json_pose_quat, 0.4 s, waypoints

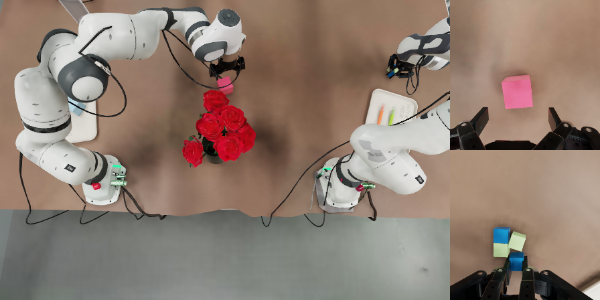R 491 -831 18, 0 0 -100, -81 -59 0, 20. L 410 -18 127, 0 1 -100, 26 -96 -1, 89. Camera -158 -11 1122, 23 0 -97, 1 -100 0
{"right": {"position": [0.491, -0.831, 0.018], "rotation": [0.001, -0.891, 0.453, 0.002], "gripper": 0.020}, "left": {"position": [0.410, -0.018, 0.127], "rotation": [0.003, -0.991, -0.134, 0.000], "gripper": 0.089}}

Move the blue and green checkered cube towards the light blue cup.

{"right": {"position": [0.492, -0.831, 0.018], "rotation": [0.002, -0.892, 0.452, 0.002], "gripper": 0.000}, "left": {"position": [0.412, -0.009, 0.038], "rotation": [0.001, -0.983, -0.185, -0.002]}}
